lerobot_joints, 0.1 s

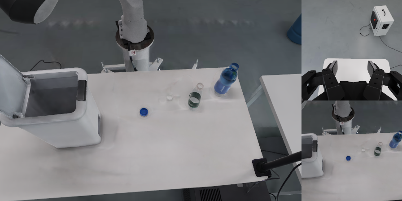R joints -5 27 -52 -72 -13 114 14, 459 -582 530, -15 -64 -76, -96 26 -2, 60. Camera 898 -223 881, -44 16 -88, 33 94 1
{"j1.pos": -4.5, "j2.pos": 26.6, "j3.pos": -52.3, "j4.pos": -71.8, "j5.pos": -12.5, "j6.pos": 113.7, "j7.pos": 14.4, "grip.pos": 71}

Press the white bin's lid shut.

{"j1.pos": 1.1, "j2.pos": 24.3, "j3.pos": -54.2, "j4.pos": -78.7, "j5.pos": -16.6, "j6.pos": 117.4, "j7.pos": 17.9, "grip.pos": 71}
